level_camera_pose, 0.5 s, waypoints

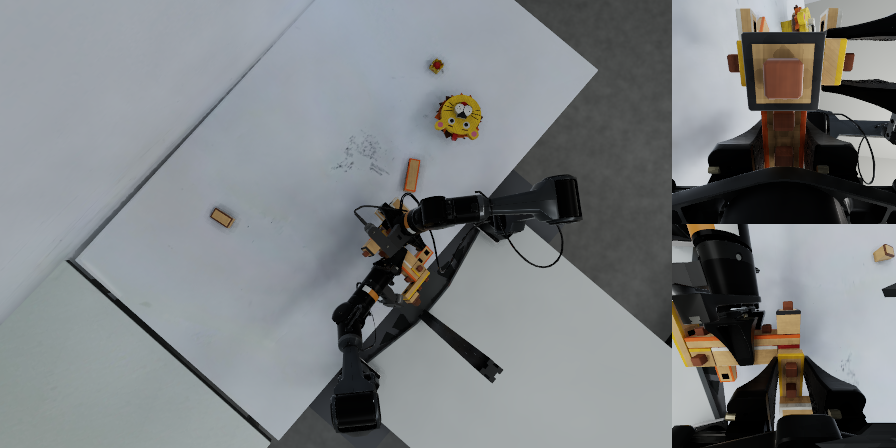R 129 1179 28, -33 94 -13, -69 -15 71, 31. L 160 1227 -24, 60 31 73, 32 -94 14, 31. Camera 1340, 0 100 4, 100 0 0
R532795257467594487431485571031 L540807244560531573532406514031

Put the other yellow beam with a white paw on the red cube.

R532796257469594487430486570000 L540807244562531572532406513000
